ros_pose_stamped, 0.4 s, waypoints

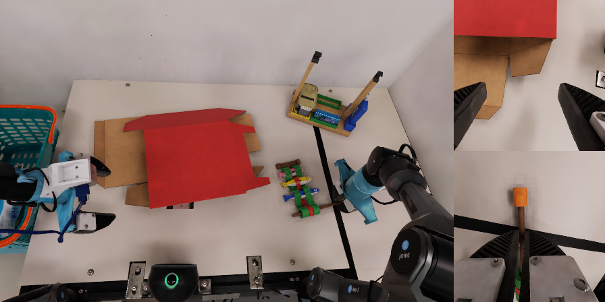R 213 -395 26, 1 -7 -100, -97 -24 1, 7. L 221 200 89, 16 -59 -79, -98 -19 -5, 92. Camera 2 -1 711, 47 -12 -88, -5 -99 10
right_pose: {position: {x: 0.2130, y: -0.3953, z: 0.0255}, orientation: {x: 0.786, y: -0.617, z: 0.024, w: 0.025}}
right_gripper: {position: 0.0069}
left_pose: {position: {x: 0.2208, y: 0.1996, z: 0.0892}, orientation: {x: 0.727, y: -0.607, z: 0.262, w: 0.186}}
left_gripper: {position: 0.0919}

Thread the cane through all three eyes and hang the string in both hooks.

right_pose: {position: {x: 0.2049, y: -0.3578, z: 0.0249}, orientation: {x: 0.790, y: -0.612, z: 0.031, w: 0.028}}
right_gripper: {position: 0.0000}
left_pose: {position: {x: 0.2203, y: 0.1997, z: 0.0890}, orientation: {x: 0.729, y: -0.605, z: 0.263, w: 0.183}}
left_gripper: {position: 0.0922}
